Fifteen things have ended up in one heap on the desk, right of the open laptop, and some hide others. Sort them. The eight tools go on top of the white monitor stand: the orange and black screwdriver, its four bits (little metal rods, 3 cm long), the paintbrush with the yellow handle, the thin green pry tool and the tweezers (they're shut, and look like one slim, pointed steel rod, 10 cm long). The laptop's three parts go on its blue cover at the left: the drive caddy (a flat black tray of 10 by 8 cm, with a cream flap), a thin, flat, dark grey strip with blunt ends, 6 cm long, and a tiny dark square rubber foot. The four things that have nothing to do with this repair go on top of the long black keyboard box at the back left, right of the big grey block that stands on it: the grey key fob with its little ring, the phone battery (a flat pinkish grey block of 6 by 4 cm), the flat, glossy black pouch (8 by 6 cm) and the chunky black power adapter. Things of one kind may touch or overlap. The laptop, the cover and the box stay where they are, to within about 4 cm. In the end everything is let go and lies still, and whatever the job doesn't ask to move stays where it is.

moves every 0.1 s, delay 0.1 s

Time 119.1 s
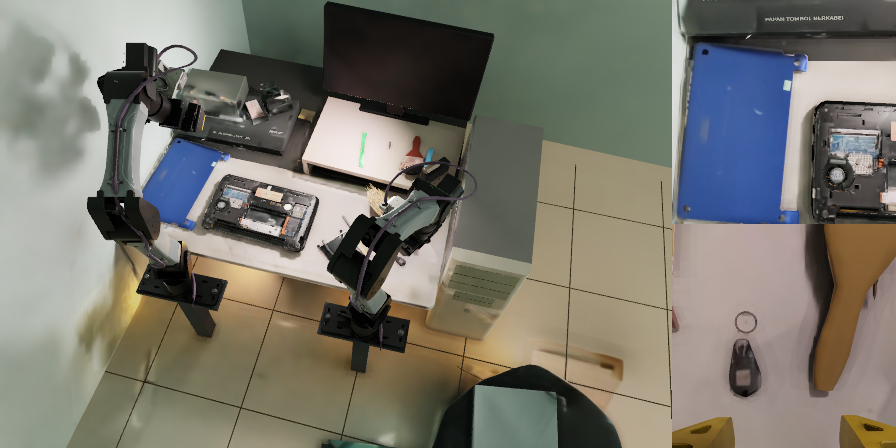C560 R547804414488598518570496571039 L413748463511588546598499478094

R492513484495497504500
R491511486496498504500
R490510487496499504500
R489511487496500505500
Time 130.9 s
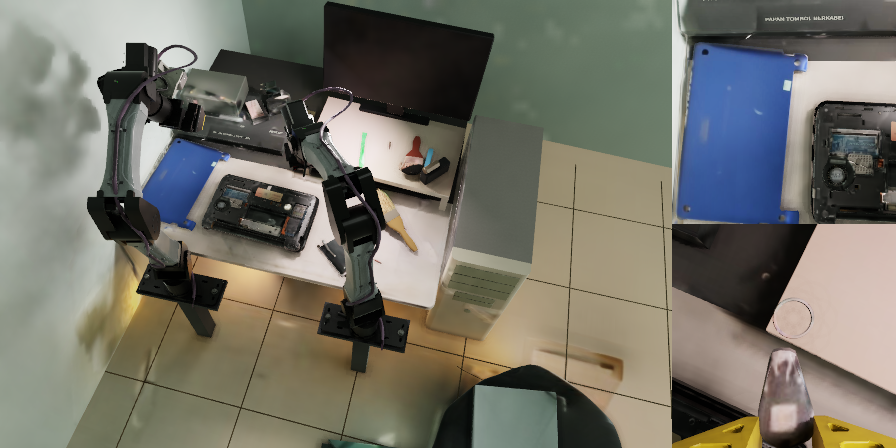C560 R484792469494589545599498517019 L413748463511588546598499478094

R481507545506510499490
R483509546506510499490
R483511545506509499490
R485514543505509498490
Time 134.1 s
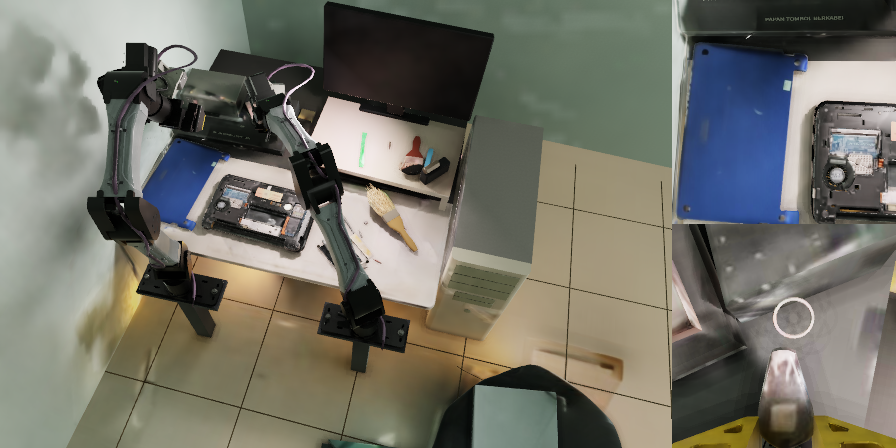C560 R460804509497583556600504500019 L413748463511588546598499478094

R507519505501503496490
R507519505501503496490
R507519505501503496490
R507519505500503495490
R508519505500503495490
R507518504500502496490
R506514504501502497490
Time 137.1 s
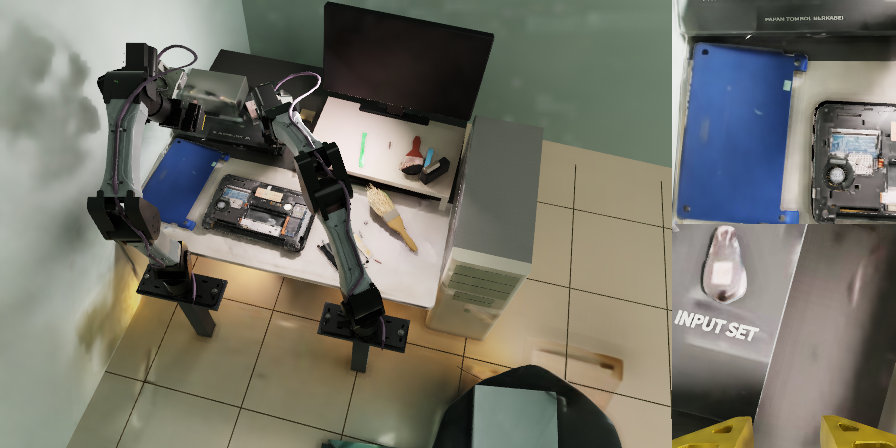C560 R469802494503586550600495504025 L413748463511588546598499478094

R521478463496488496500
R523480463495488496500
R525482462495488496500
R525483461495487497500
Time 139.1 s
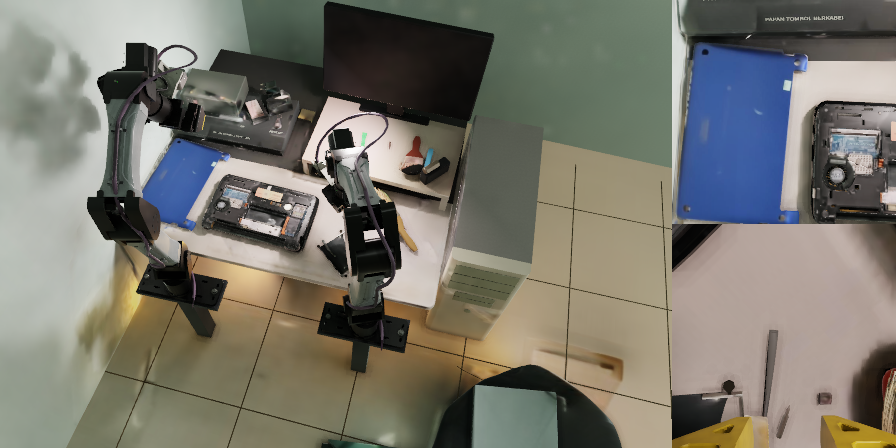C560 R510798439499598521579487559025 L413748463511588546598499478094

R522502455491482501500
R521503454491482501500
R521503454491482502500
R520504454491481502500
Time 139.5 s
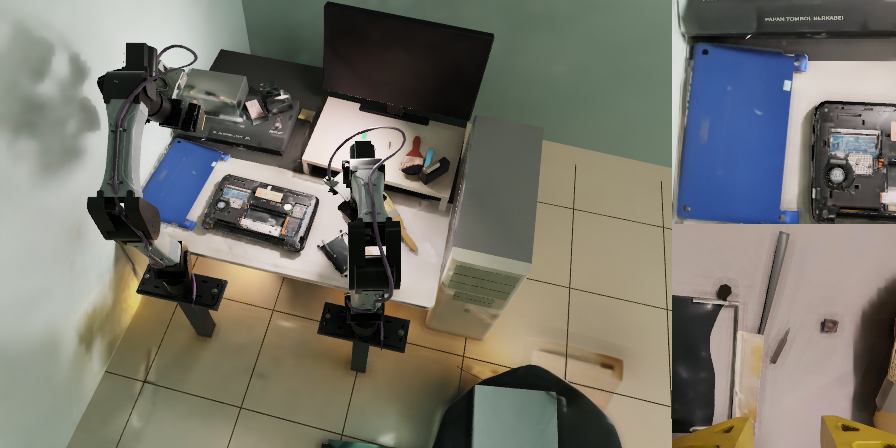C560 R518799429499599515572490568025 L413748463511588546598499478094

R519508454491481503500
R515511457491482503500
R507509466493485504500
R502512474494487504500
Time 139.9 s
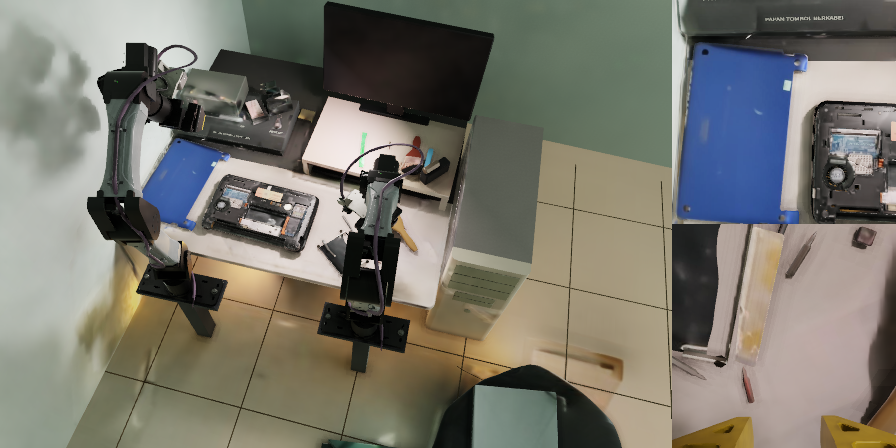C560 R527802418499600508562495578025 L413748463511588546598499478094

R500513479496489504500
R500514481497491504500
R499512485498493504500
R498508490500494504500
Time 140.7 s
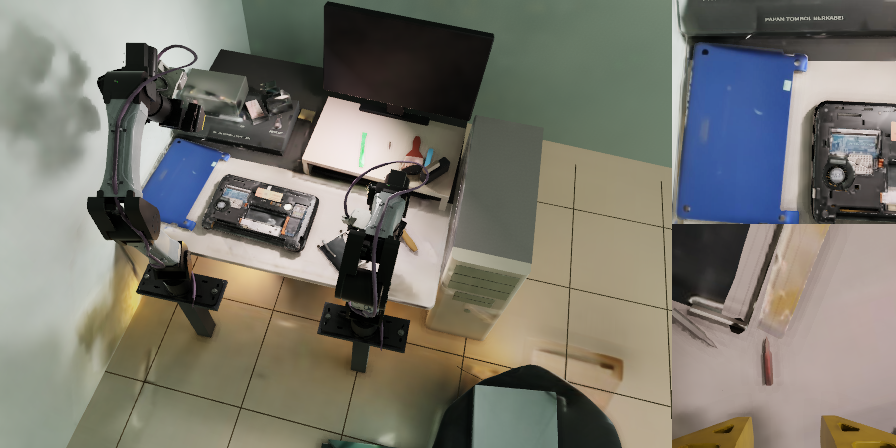C560 R531810412498600503553498585025 L413748463511588546598499478094

R494509493499498504500
R494507493498498504500
R494505493498499505500
R494503493498499505500
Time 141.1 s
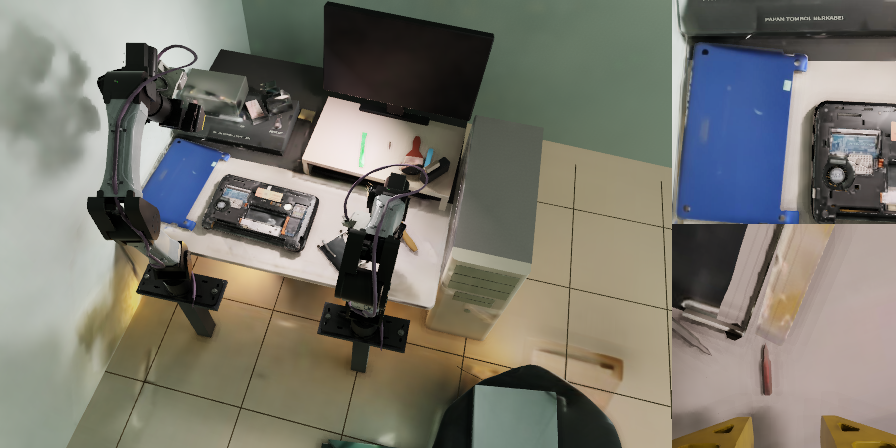C560 R531812412498600504552498585025 L413748463511588546598499478094

R494502492498499505500
R493502491498499504500
R493502491497499504500
R493502491497499504500
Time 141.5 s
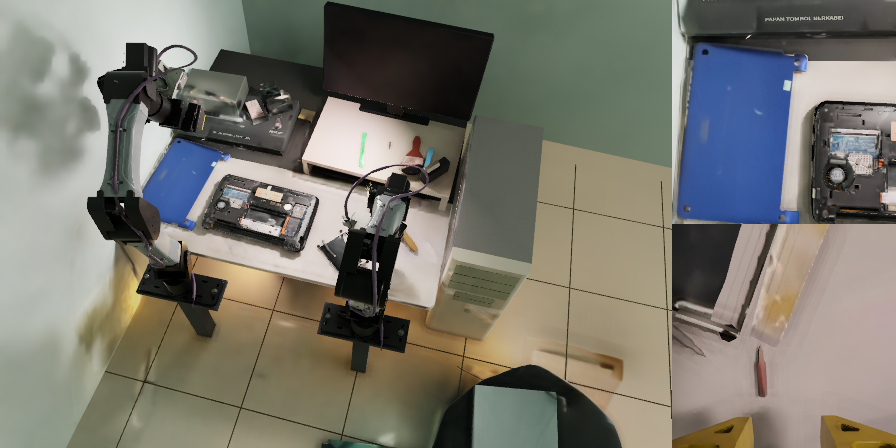C560 R531812412498600505553497585025 L413748463511588546598499478094

R493501492498499504500
R493501492498499504500
R493501492497499504500
R493501491497499504500
R493501491497499504500
R493501491497499504500
R493501491497499505500
R493501491497499504500
R493501491497499504500
R493501491497499504500
R493501491497499504500
R493501491497499504500
R493501491497499505500
R493501491497499504500
R493501491497499504500
R493501491497499504500
R493501491497499504500
R493501491497499505500
R493501491497499504500
R493501491497499504500
R494501491497499504500
R494501491497499504500
R494504491497500504500
R494507490497500504500
R494508490497501504500
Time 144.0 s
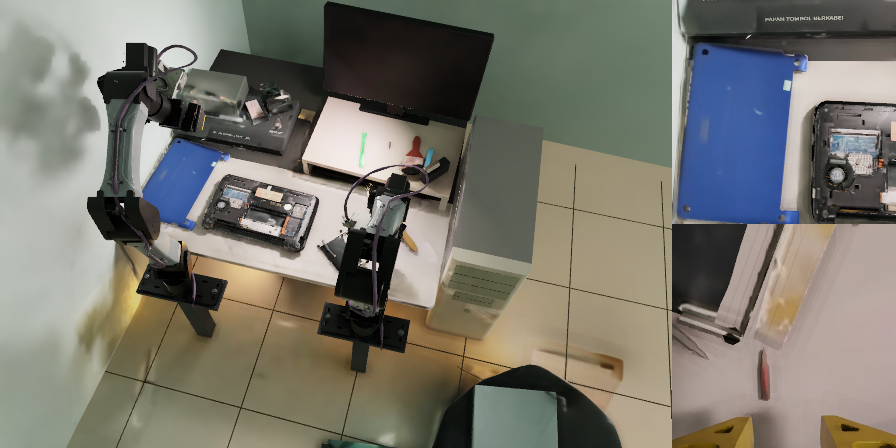C560 R530813411497600504552498585025 L413748463511588546598499478094

R495509492498501503500
R495509494499501503500
R496509495499501503500
R496509495499502503500
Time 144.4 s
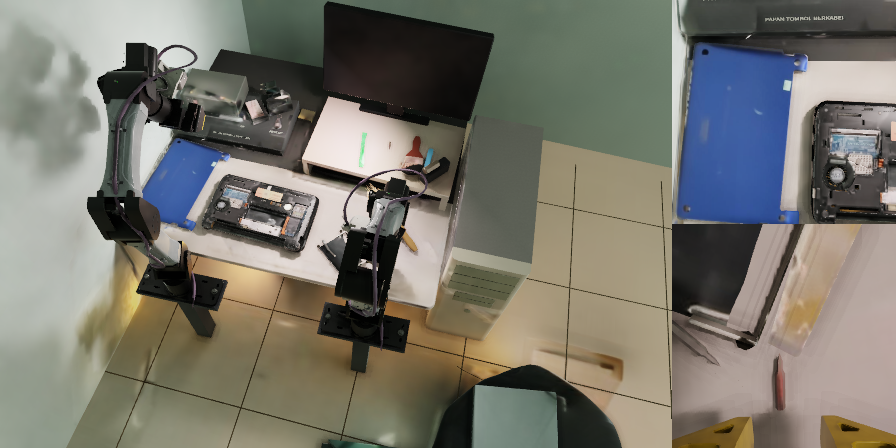C560 R530815410497600503552499585025 L413748463511588546598499478094

R496509496499502503500
R496508495499502503500
R496509496499502503500
R496509496499502503500
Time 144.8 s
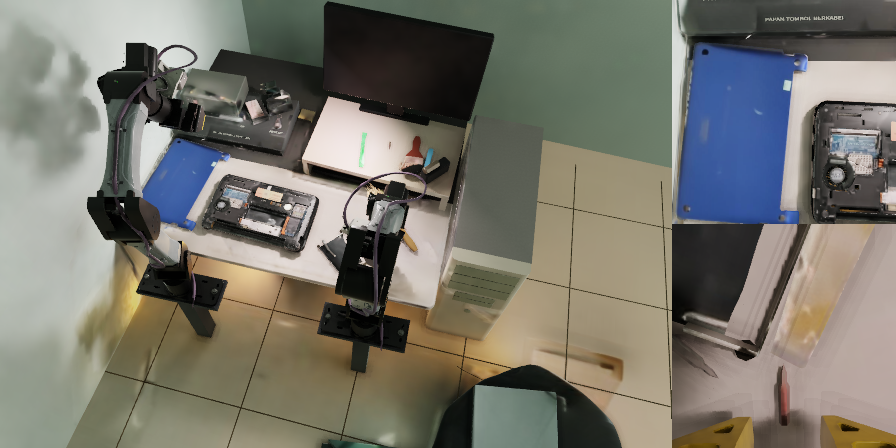C560 R530818410496600503552499585025 L413748463511588546598499478094

R496509496499501503500
R496509496499501503500
R496509497
R496509497499501503500
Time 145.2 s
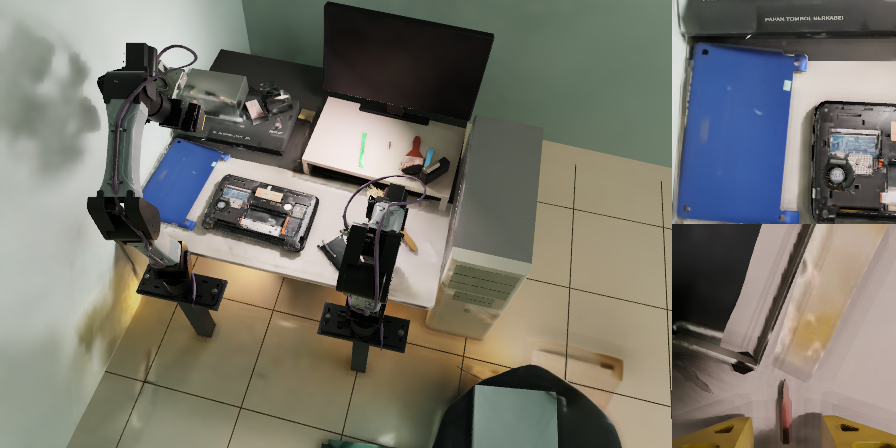C560 R530820410496600503553499585025 L413748463511588546598499478094

R496509497499501503500
R500500500500500500500
R500500500
R500499500
hold
R500499500500500500475
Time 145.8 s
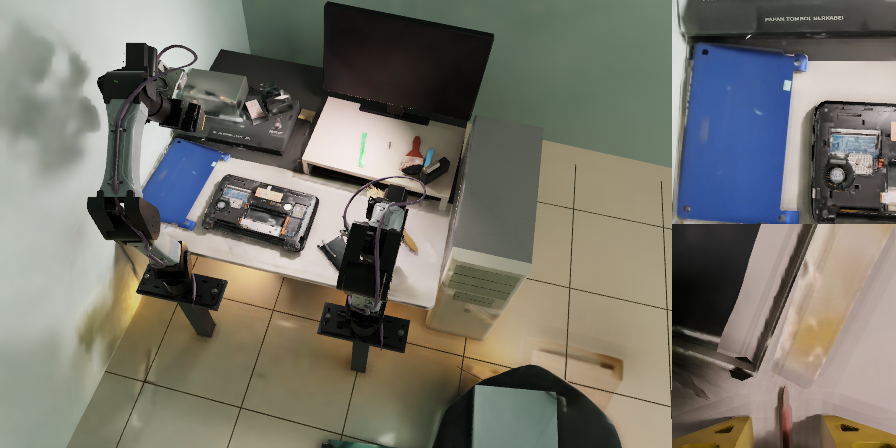C560 R530821410496600503553499585025 L413748463511588546598499478094

R500499500500500500475
R500499499500500500492
R500499498
R500499497
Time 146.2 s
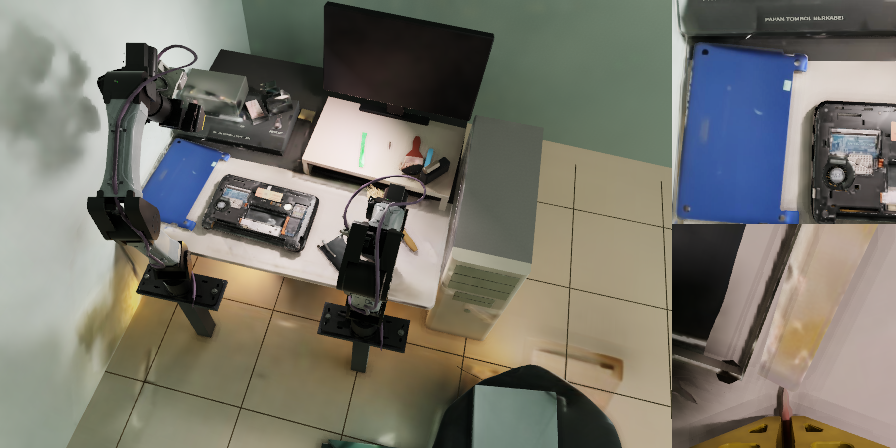C560 R530821411497600505553498585003 L413748463511588546598499478094

R499499497
R499493497
R499487497
R499477497
R500468499
R500461501499504500497
R499459500498506501498
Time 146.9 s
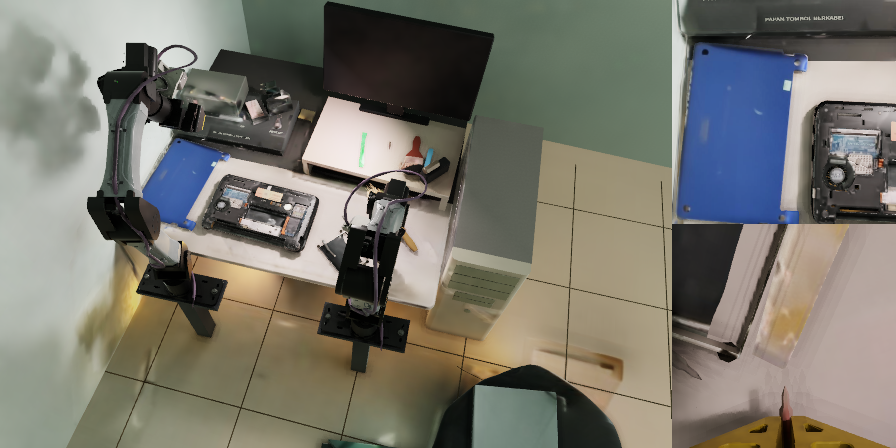C560 R530817411497600505553497585003 L413748463511588546598499478094

R499460502496512501498
R499461504496516501498
R499464507496520501498
R499467508495523502498
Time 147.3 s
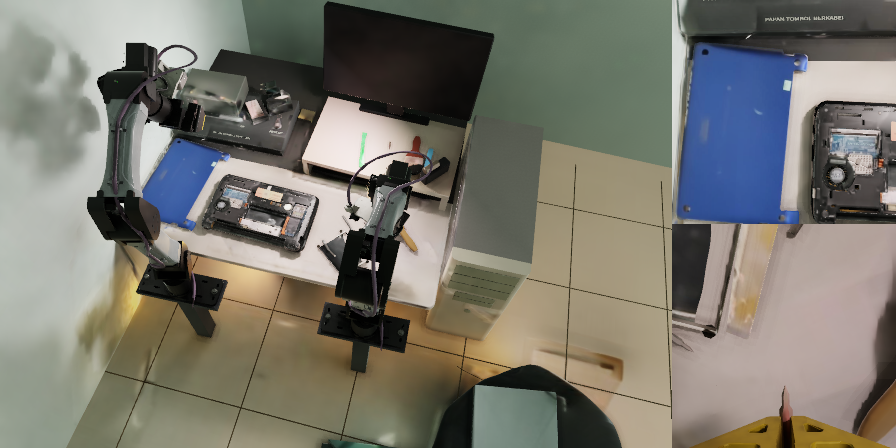C560 R532803417499600508561495579003 L413748463511588546598499478094

R499474506495522502497
R499478504495520502497
R498486498496513501497
R498492495496508501497
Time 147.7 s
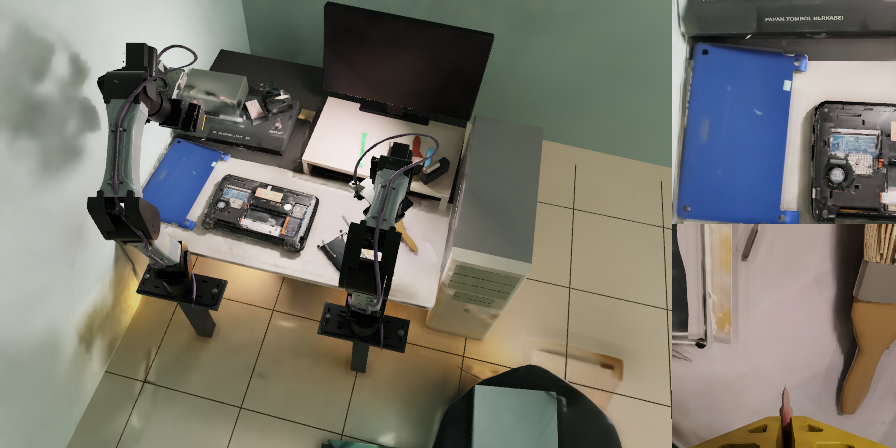C560 R532795421499600507576496565003 L413748463511588546598499478094

R497495493497504501497
R498496495497502501497
R498496496
R498496497
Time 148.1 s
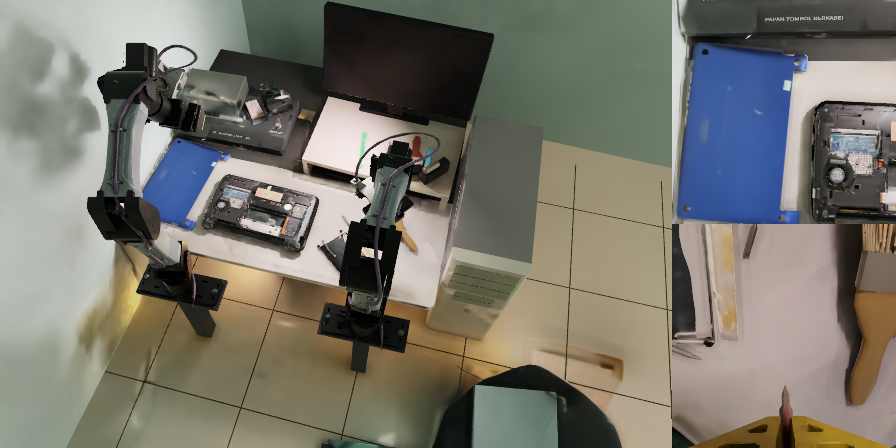C560 R532795421499600505579498562003 L413748463511588546598499478094

R499495498
R499495498
R499495498
R499495498
R499495498
R499495498
R499496499
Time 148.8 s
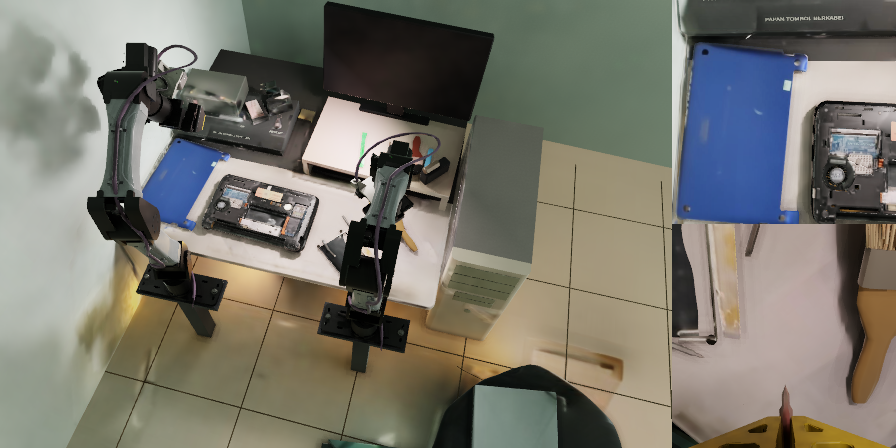C560 R532794420499600504579498562003 L413748463511588546598499478094

R499498498
hold
hold
hold
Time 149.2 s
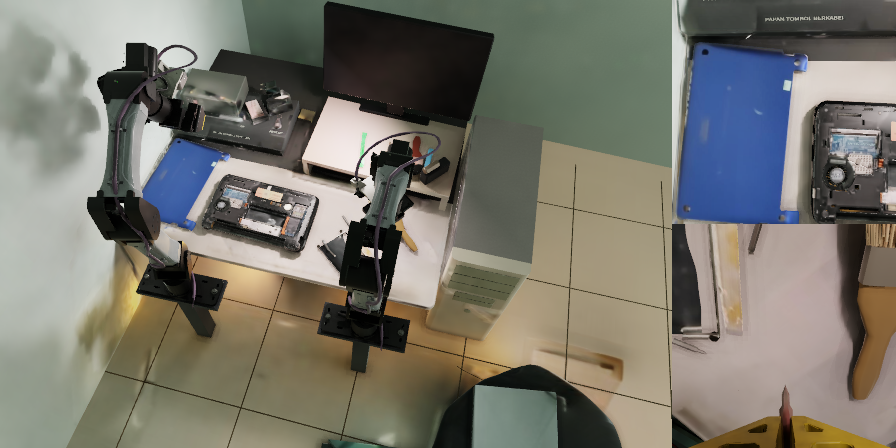C560 R532793420499600503579499562003 L413748463511588546598499478094

hold
R500499508500503500497
R500499515500506500497
R501499527501511500497
R502500535501515500497
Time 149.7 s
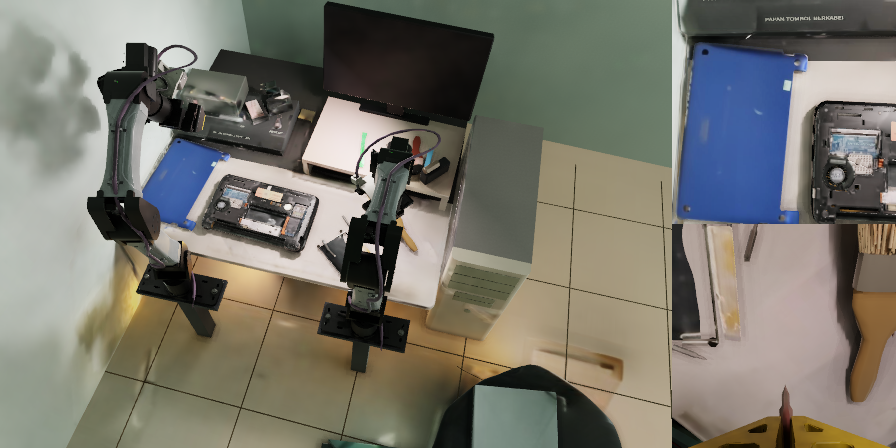C560 R532793422498600502581500559003 L413748463511588546598499478094

R503499541502518500497
R504499544502520500497
R504499544502521500497
R504499544502521500497
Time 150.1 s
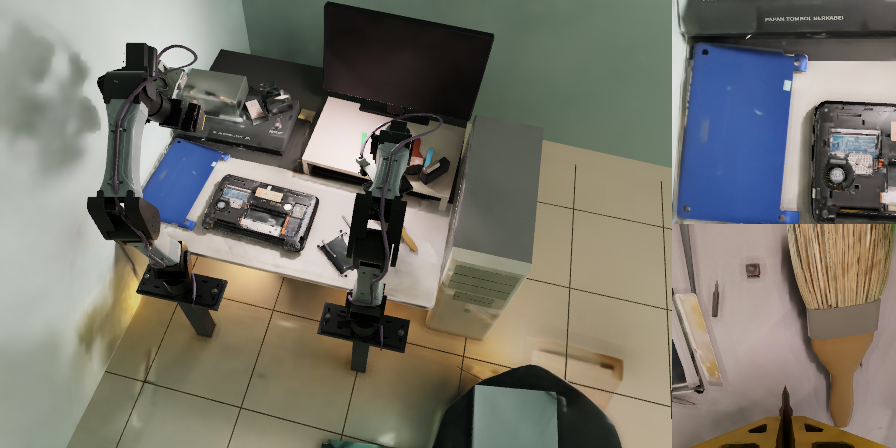C560 R532793433498600502588501548003 L413748463511588546598499478094

R503500543502521500497
R503500542502521500497
R503500541501521500497
R503500541501521500497
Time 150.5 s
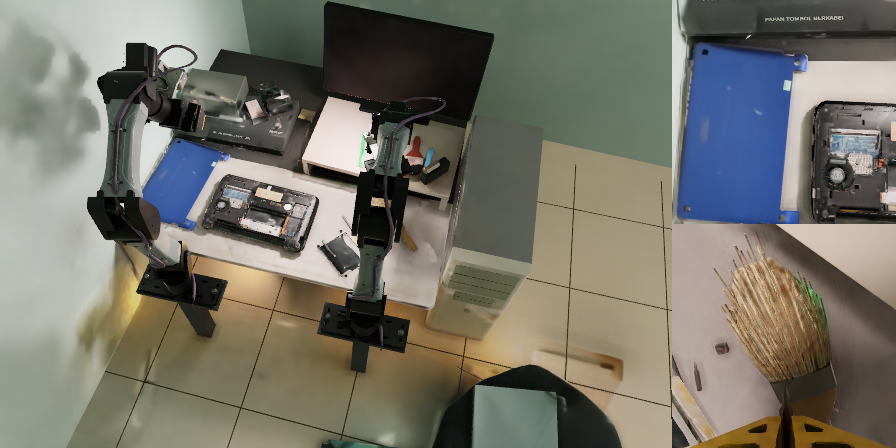C560 R533793449499600504596500527003 L413748463511588546598499478094

R503500540500521500497
R503501538500521500497
R503504537499520500497
R503507536499519500497
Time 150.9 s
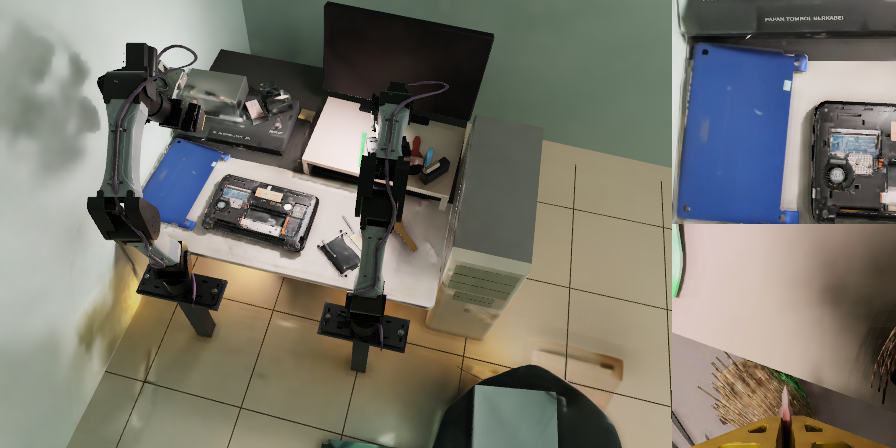C560 R534792463499600507600500508003 L413748463511588546598499478094

R502507523498513500497
R502511518498510500497
R502512515498508500497
R503514519499507500497
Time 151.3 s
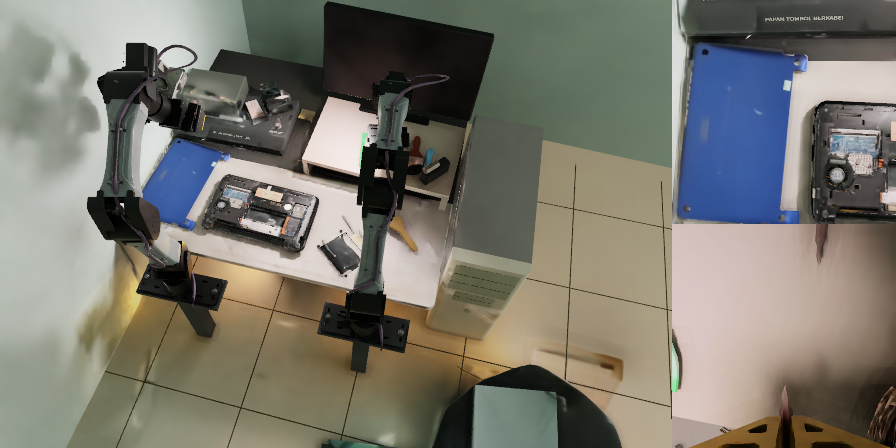C560 R534793472499600506600501496003 L413748463511588546598499478094

R502512515499505500497
R502513511499503500497
R501512509
R501512509
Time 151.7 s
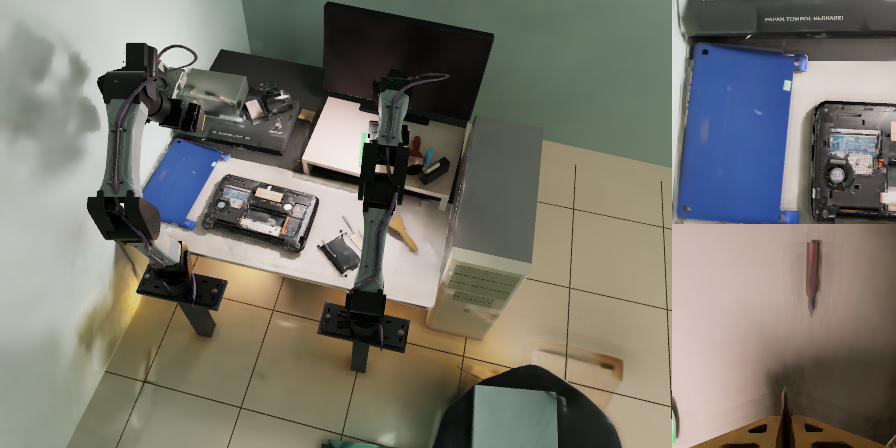C560 R535797477499600506599502490003 L413748463511588546598499478094

R501513509
R501511507
R501510507
R501511507
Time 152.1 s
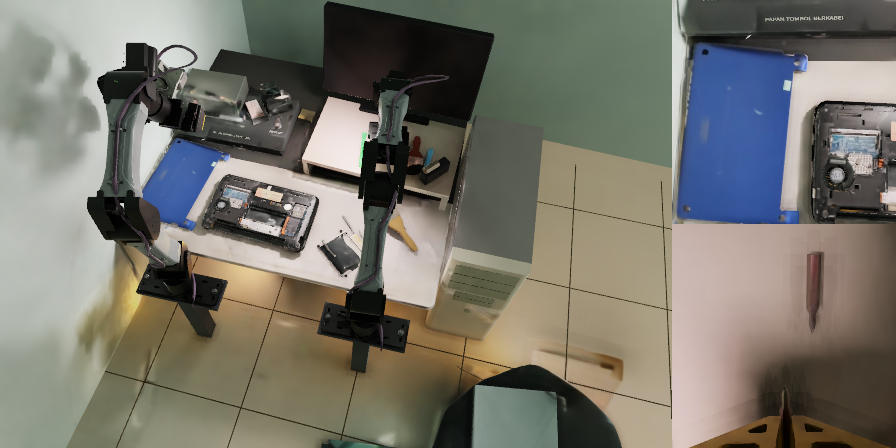C560 R535799477499600504599502489003 L413748463511588546598499478094

R501513507
R501514507
R501513505
R500513502
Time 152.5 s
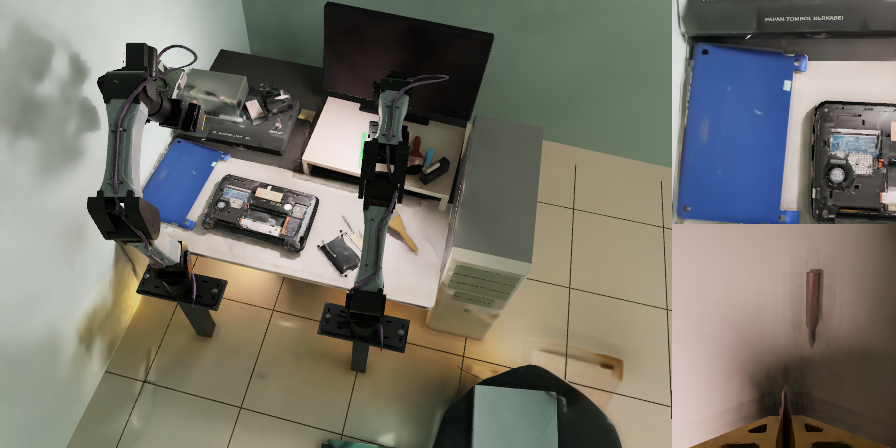C560 R535800479499600506599502489003 L413748463511588546598499478094

R500512501
R500512501
R500511500
R500512500
R500512500
R500512500
R500511500
R500511500
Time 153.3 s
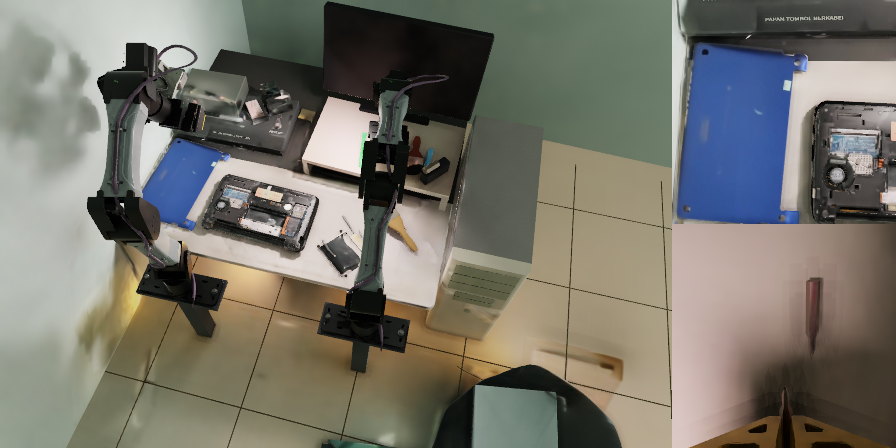C560 R536800479499600506599502489003 L413748463511588546598499478094

R500510500
R500508500
R500508500
R500508500
R500508500
R500508500
R500508500
R500508500
R500508500
R500507499
